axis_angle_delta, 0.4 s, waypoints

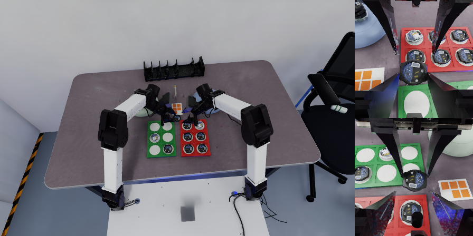R 384 -24 92, 5 70 -71, 100 -9 -1, 60. L 391 28 85, -5 -69 -72, -100 7 1, 45. Camera -169 34 919, 55 -2 -83, -6 -100 -1

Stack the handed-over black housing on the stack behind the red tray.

right position: 0.1 2.1 -1.1; rotation: -0.51 -0.34 0.79 0.6; gripper: 6.1
left position: -0.2 -0.3 0.1; rotation: -0.54 0.76 -0.36 0.9; gripper: 3.3
